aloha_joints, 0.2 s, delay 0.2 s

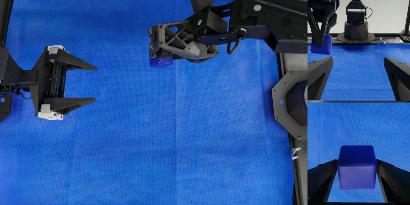R joints -11 -2 23 1 38 73, 81 -41 185, 9 50 -86, 12 -86 -49, 41. L joints 1 -5 72 3 -74 -2, -1 110 215, -2 -99 11, -100 2 1, 56. Camera -138 -4 677, 21 -3 -98, 1 -100 4
[0.024, -0.084, 1.259, 0.054, -1.287, -0.033, 1.00, -0.201, -0.044, 0.405, 0.012, 0.667, 1.280, 0.72]

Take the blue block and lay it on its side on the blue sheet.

[0.042, 0.132, 1.134, 0.075, -1.452, -0.024, 1.00, -0.036, -0.072, 0.425, 0.014, 0.432, 1.559, 0.43]
